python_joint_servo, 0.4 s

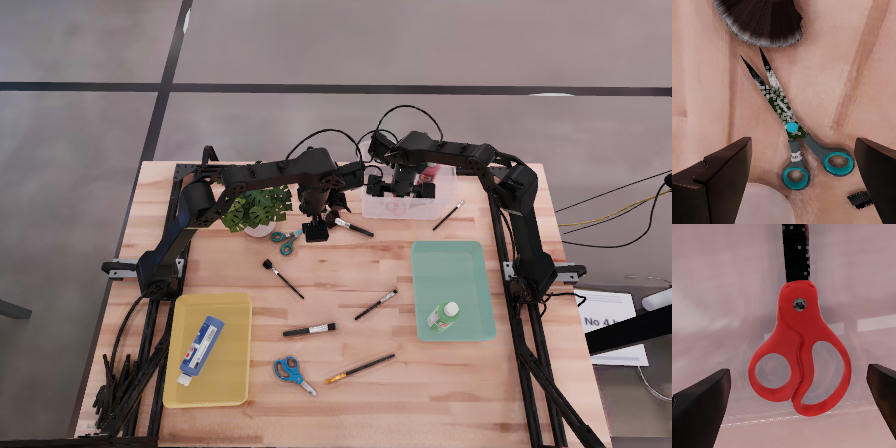R joints -41 126 90 -57 -5 58, 249 -149 22, -9 2 -100, -15 -99 -1, 72. L joints 24 131 112 -81 -4 14, 168 92 83, -1 17 -99, -99 -17 -2, 55. Camera -296 18 1035, 43 0 -90, 1 -100 0
right.servo_j([-0.707, 2.192, 1.572, -0.994, -0.082, 1.006])
right.gripper.move(0.072)
left.servo_j([0.423, 2.295, 1.957, -1.407, -0.074, 0.236])
left.gripper.move(0.055)

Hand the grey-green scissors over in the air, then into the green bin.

right.servo_j([-0.708, 2.023, 1.689, -1.195, -0.084, 1.006])
left.servo_j([0.451, 2.373, 1.918, -1.409, -0.026, 0.194])
left.gripper.move(0.051)
